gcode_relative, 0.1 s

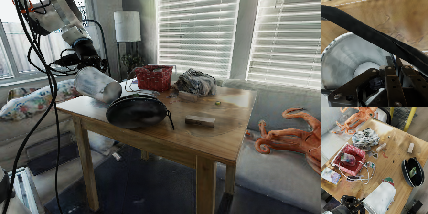R 401 234 61, 5 -67 -74, 100 8 0, 7. Camera 97 -441 231, 62 68 -38, 73 -68 -2

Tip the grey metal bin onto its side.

G91 G1 X-0.3 Y0.5 Z-2.8 A-0.1 B-0.2 C-0.1 S0.3
